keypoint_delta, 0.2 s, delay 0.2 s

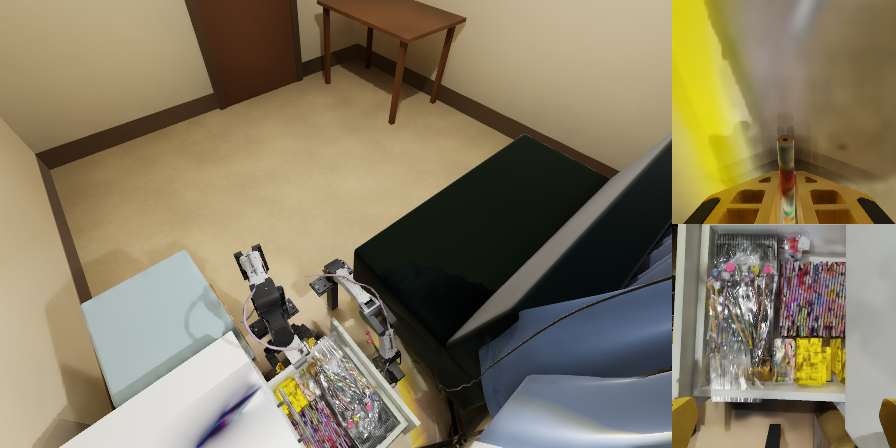R -124 1008 292, 31 88 -37, -77 0 -64, 94. L 233 1620 436, 7 98 19, -91 14 -40, 6. Camera 1636, 0 78 63, 100 0 0

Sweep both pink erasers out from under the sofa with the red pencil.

R500500500500500500500500500 L509489493515499501504499496
